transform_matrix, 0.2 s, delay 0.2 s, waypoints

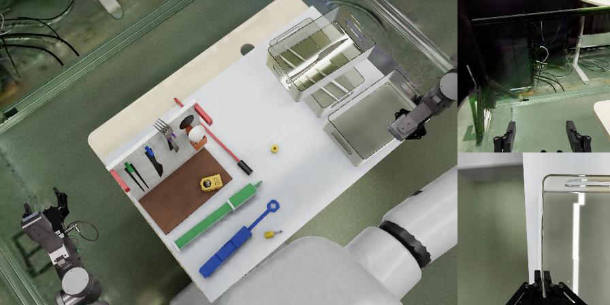R 130 -583 78, 1 27 -96, 100 -7 -1, 3. L 577 246 120, 95 -13 -27, -14 -99 -3, 70. Camera 109 34 1206, 23 -20 -95, -64 -77 0
right matrix: 0.070 0.998 0.011 0.130 0.961 -0.070 0.269 -0.583 0.269 -0.008 -0.963 0.078; gripper: 0.003
left matrix: 0.263 -0.141 0.954 0.577 -0.063 -0.990 -0.129 0.246 0.963 -0.026 -0.269 0.120; gripper: 0.070

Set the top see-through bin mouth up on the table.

right matrix: 0.069 0.998 0.013 0.130 0.961 -0.070 0.267 -0.584 0.267 -0.006 -0.964 0.068; gripper: 0.000
